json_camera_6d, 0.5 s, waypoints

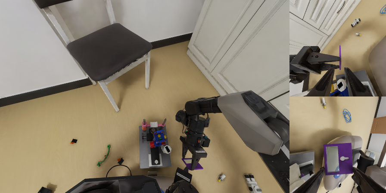R 185 277 465, -15 97 17, 17 19 -97, 59. L 158 292 419, 53 -8 84, -13 98 17, 22. Camera 823, 0 -51 -86
{"right": {"position": [0.185, 0.277, 0.465], "rotation": [0.975, 0.113, 0.193, 0.169, 0.193, -0.966], "gripper": 0.059}, "left": {"position": [0.158, 0.292, 0.419], "rotation": [0.839, 0.199, -0.507, -0.126, 0.977, 0.175], "gripper": 0.022}}

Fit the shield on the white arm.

{"right": {"position": [0.185, 0.277, 0.465], "rotation": [0.975, 0.113, 0.193, 0.169, 0.193, -0.967], "gripper": 0.043}, "left": {"position": [0.183, 0.292, 0.459], "rotation": [0.841, 0.211, -0.498, -0.142, 0.975, 0.172], "gripper": 0.023}}
